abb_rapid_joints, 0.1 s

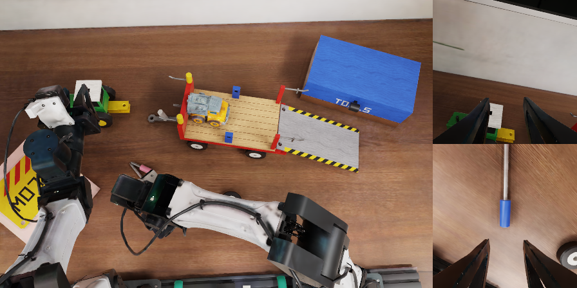R joints 67 118 89 -56 5 27, 174 121 69, 10 5 -99, 63 -77 2, 39. L joints 12 76 29 42 11 -10, 404 305 241, 100 3 -8, 4 -98 20, 39. Camera 23 28 898, 36 -2 -93, -4 -100 0
T_ROB_R: MoveAbsJ [67.2,118.1,89.2,-56.3,5.1,27.3], vmax, fine, tool0;
T_ROB_R: g_MoveTo 39.1;
T_ROB_L: MoveAbsJ [12.1,76.0,29.1,42.3,11.1,-10.2], vmax, fine, tool0;
T_ROB_L: g_MoveTo 39.3;

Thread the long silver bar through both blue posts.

T_ROB_R: MoveAbsJ [68.0,115.5,90.7,-56.8,5.5,27.9], vmax, fine, tool0;
T_ROB_R: g_MoveTo 40.0;
T_ROB_L: g_MoveTo 39.9;
